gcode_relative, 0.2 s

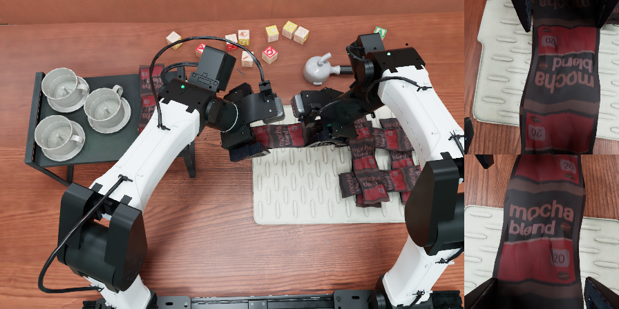R 352 -112 151, -8 59 -80, 99 11 -1, 57. L 352 -6 169, 8 -62 -78, -99 -11 -2, 100. Camera 25 36 895, 35 2 -94, -3 -100 -3

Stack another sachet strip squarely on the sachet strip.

T1 G91 G1 X-0.3 Y-0.4 Z-0.6 A-0.1 B-0.2 C0.1 S16.1
T2 G91 G1 X0.2 Y0.2 Z0.3 A0.0 B0.0 C0.2 S100.4
